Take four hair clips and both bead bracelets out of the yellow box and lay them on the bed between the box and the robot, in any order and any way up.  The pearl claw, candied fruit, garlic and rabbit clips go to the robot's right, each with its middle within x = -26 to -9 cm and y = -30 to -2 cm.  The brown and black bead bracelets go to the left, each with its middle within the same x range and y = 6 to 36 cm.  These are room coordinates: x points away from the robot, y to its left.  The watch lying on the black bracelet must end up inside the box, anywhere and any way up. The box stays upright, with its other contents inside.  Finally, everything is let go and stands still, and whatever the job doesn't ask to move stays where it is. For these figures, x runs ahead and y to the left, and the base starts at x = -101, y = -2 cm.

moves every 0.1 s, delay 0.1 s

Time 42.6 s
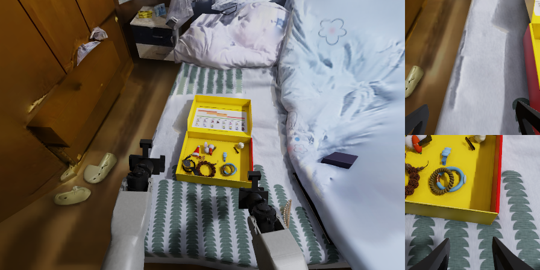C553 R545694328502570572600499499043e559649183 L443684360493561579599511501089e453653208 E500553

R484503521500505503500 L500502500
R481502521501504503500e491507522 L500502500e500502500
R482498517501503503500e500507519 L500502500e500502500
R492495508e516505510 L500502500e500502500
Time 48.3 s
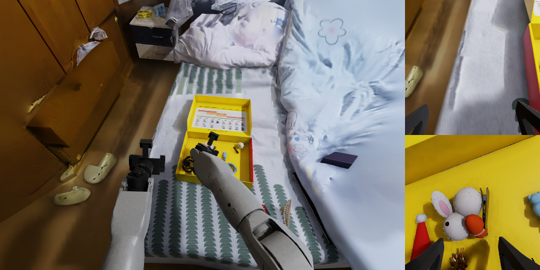C553 R505716384514582555589514456055e539637260 L443684360493561579599511501089e453653208 E500553

R500509510e505493518
R501503507 L500502500
R503501505
R502502501500501500460
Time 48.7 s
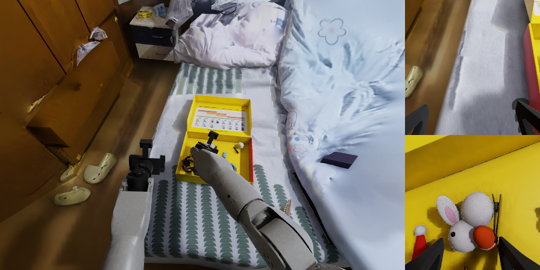C553 R505717387514582556589514456055e540634265 L443684360493561579599511501089e453653208 E500553

R500502500500500500460
R498501501501500500460
R498501500500500500463 L500502499
R499501500500500500463
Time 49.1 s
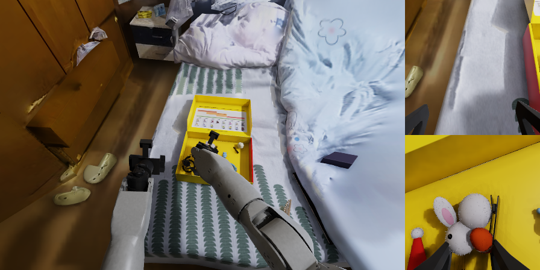C553 R505718387515582556589514456038e540634265 L443684360493561579599511501089e453653208 E500553

R499501501500500500463 L500502500
R500497500
R500491500
R499478498501500500490
R500469497
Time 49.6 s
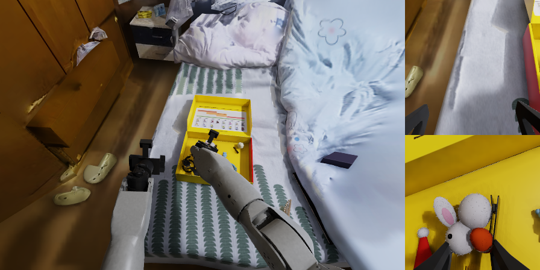C553 R504712388515581556589514456038e541636263 L443684360493561579599511501089e453653208 E500553

R502465492506499501490e520521476 L500502500
R503466487509499501490e523523470
R507475484510499500490
R505483484509499501490
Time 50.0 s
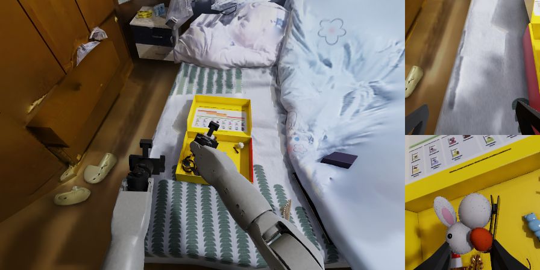C553 R504696385512575565589521459038e547641255 L443684360493561579599511501089e453653208 E500553

R504490488507499501490
R503494492505500500490
R501499496
R500501499 L500502500
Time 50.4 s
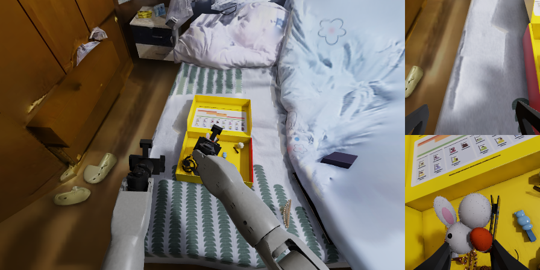C553 R506694381512571569589524460038e551645249 L443684360493561579599511501089e453653208 E500553

hold
hold
L500502500
hold
hold
hold
L500502500
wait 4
R503501495500498500490
R505502490 L500502499
R512503477499495499490 L500502499
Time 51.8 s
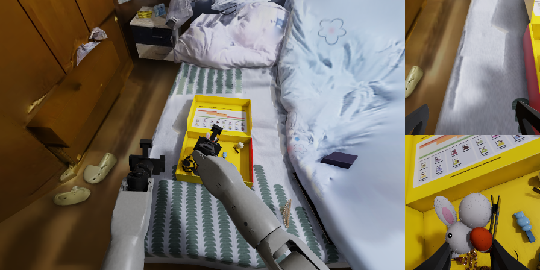C553 R506690382511569571589525462037e554646246 L443684360493561579599511501089e453653208 E500553

R517509463498493498490 L500502500
R526513447498490497490e531520446
R530513440498489497490e534519436
R530511432498487497490e538515430
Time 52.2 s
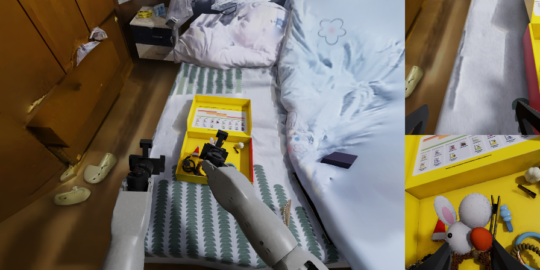C553 R513691367505569572594522473037e564650233 L443684360493561579599511501089e453653208 E500553

R533508429499486497490e546510428 L500502500
R537508426499486496490e552505428
R539509424498485495490e557499429
R538509422498485496490e561492431 L500502500
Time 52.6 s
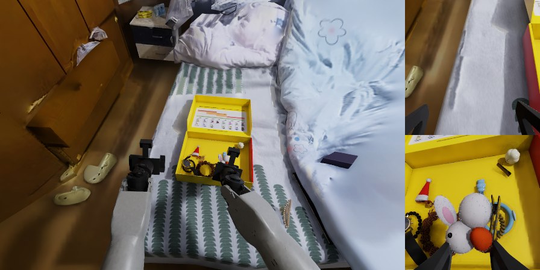C553 R523691346495569572598519489037e579652212 L443684360493561579599511501089e453653208 E500553

R538508423498485496490e565485434 L500502500
R535519428496486496490e561482445
R533529434493486496490e556480456
R524542453490490497490e535487476
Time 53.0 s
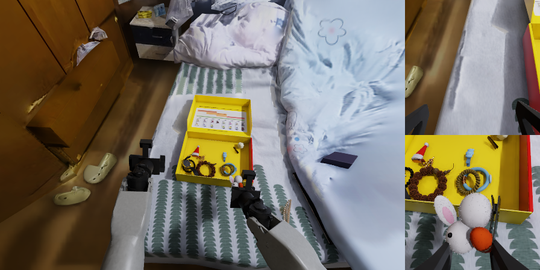C553 R534695322484572568599516507037e597648195 L443684360493561579599511501089e453653208 E500553

R516549472489495498490 L500502500
R505543489490498500490
R500532498492499501490
R498520502495499501490 L500502500
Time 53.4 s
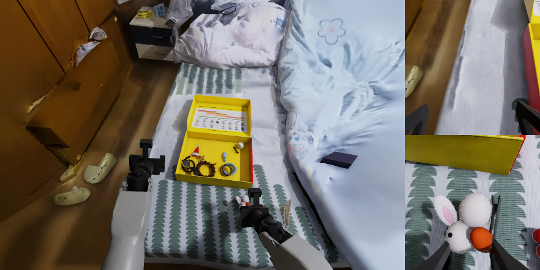C553 R541712314484581557599514509037e604646191 L443684360493561579599511501089e453653208 E500553

R497514501497500501490
R498509499498500500518 L499502500
R497506498499500500518
R496504498499500501517
